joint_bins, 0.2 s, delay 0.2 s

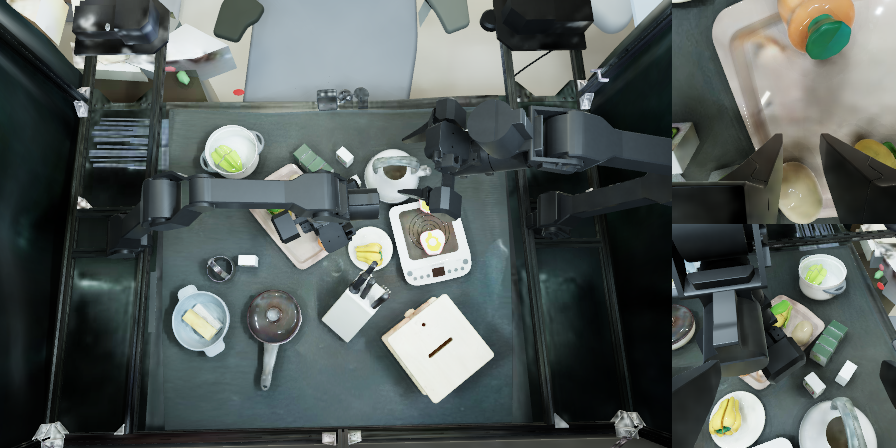R joints -1 69 77 -46 0 1, 53 -113 300, 12 78 -62, 99 -16 -1, 86. L joints -7 127 109 -76 -10 67, 36 46 66, 16 6 -98, -40 92 -1, 20. Camera -189 17 1000, 21 -1 -98, -5 -100 0

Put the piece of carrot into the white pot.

128 128 128 128 128 128 255 130 121 117 141 143 117 167
